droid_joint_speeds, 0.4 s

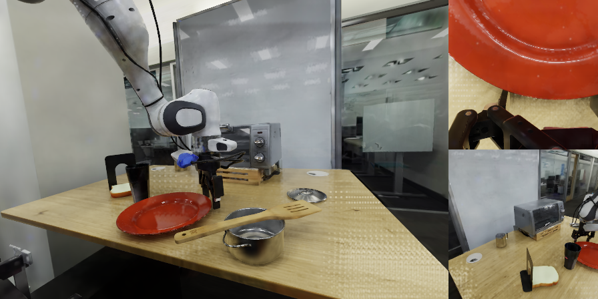R joints -5 31 -11 -120 15 151 9, 552 -165 8, -1 2 -100, 60 80 1, 88. Camera 86 -478 250, 87 47 -13, 47 -88 -7

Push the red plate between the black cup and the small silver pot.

[0.00, 0.00, 0.00, 0.00, -0.01, 0.00, 0.02, 0.01]
